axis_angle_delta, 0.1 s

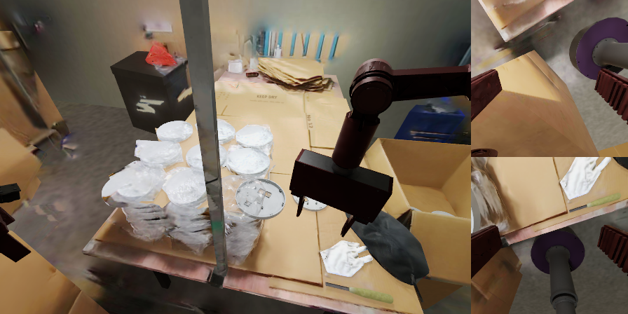R 474 -188 257, 1 0 -100, -51 -86 0, 92. L 386 396 343, 0 -4 -100, -63 -77 3, 92. Base. Camera 175 0 692, 77 1 -64, 0 -100 -1

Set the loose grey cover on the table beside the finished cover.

right position: 0.0 0.0 0.0; gripper: 9.1
left position: 0.0 0.0 0.0
base: 0.9 -0.4 1.1
